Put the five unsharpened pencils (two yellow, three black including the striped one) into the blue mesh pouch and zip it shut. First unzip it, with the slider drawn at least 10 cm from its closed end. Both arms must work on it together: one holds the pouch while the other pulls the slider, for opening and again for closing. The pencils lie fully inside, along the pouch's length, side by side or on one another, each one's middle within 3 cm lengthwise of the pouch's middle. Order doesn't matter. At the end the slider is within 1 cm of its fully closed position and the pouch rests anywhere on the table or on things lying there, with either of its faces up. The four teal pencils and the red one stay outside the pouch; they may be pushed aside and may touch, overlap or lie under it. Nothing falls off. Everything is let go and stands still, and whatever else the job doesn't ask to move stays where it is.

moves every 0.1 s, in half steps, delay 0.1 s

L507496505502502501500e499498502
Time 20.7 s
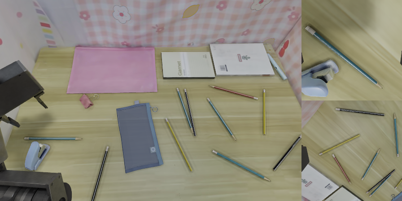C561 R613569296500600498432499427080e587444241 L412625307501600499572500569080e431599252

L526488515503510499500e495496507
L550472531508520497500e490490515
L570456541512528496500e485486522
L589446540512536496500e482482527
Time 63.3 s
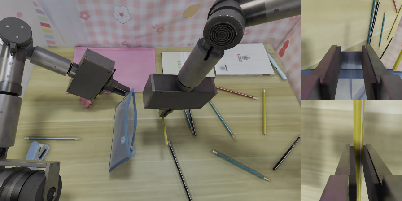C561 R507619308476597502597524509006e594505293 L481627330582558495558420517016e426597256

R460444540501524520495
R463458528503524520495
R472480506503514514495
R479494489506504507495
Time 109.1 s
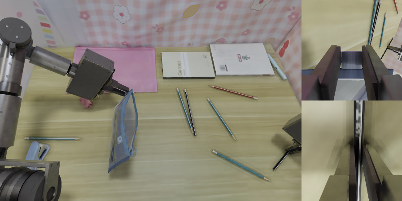C561 R614646288500600500565500424006e596491287 L481627330581558495558420518016e425597256

R500500500500500500495
R488472504
R474442507
R466428514
R468428515
R480456511
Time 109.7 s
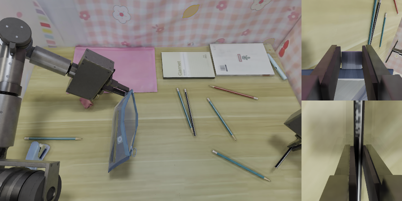C561 R609636288501600499565499424006e599481284 L481627330581558495558420518016e425597256

R491484507
hold
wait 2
R498502504e502500501
R490502509501498503495e502502501
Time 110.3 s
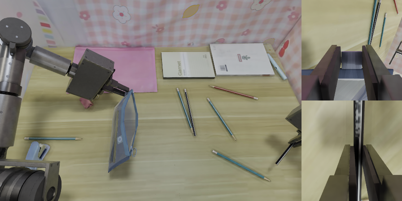C561 R607632289500600500565500424006e602476282 L481627330581558495558420518016e425597256

R477502514502496505495e499502502
R465500523504494506495e496502500
R451500530506492507495e493502501
R439500534505490509495e493504501
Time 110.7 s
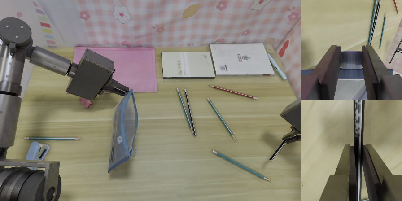C561 R602632293497600503567504426006e602476282 L481627330581558495558420518016e425597256

R426500535504488512495e493506501
R420498539506484513495e490506503
R411496538507484514495e490506503
R399492537507484516495e490506503
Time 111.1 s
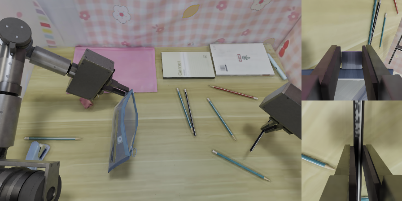C561 R587632301488599506573513433006e600477282 L481627330581558495558420517016e425597256

R392488532506484517495e488506502
R389484529506482517495e487508501
R385480523504480517495e487508501
R383478517504480517495e486508503
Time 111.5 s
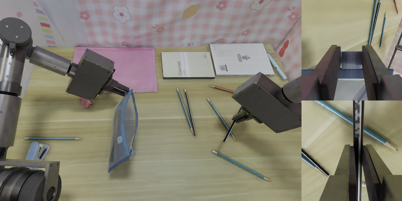C561 R564629308475596508578525443006e598478283 L481627330581558495558420517016e425597256

R385476512505480515495e486510503
R386474504503480514495e486510503
R390470501503478514495e486510503
R396470497501478513495e486510503
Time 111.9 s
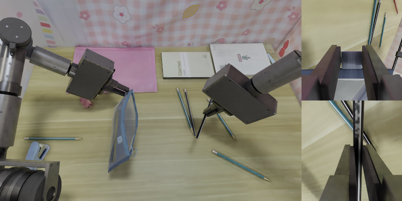C561 R540623310463593506582535455006e595480283 L481627330581558495558420517016e425597256

R402470493502480512495e486510503
R411472492503480508495e487510501
R418472490504482506495e487510501
R428472492504482506495e487510501
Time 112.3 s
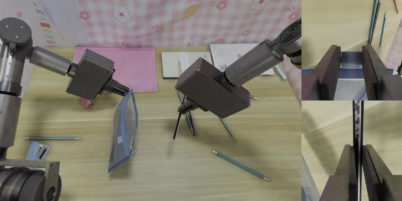C561 R520617308456590501585542468006e593482283 L481627330581558495558420517016e425597256

R434474493505484504495e487508501
R442478498506486502495e488510502
R448478501506488500495e488510502
R455480504507490499495e488508502
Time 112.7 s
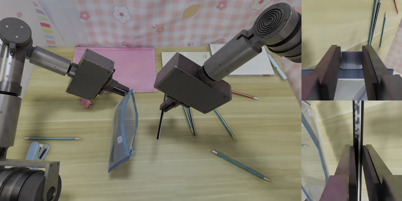C561 R507612307454589499587544479006e590484284 L481627330581558495558420517016e425597256

R460482508507490499495e488508502
R466484510507492499495e488508502
R471486514507496499495e491508501
R476488516508496497495e491508501
